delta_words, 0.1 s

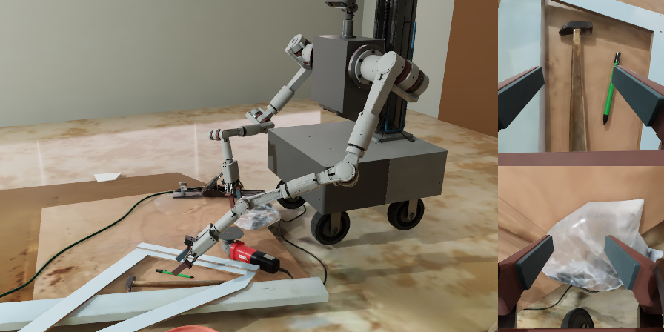R -56 873 1899, 16 98 -13, 43 5 90, 62. L -250 863 1364, -72 70 -1, 0 1 100, 77. Camera 937, 0 34 94, 100 0 0

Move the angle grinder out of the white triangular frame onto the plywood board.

R right 4 down 3 away 1 tipnear 2 ccw 3 tipright 1 close 1 L right 0 open 1
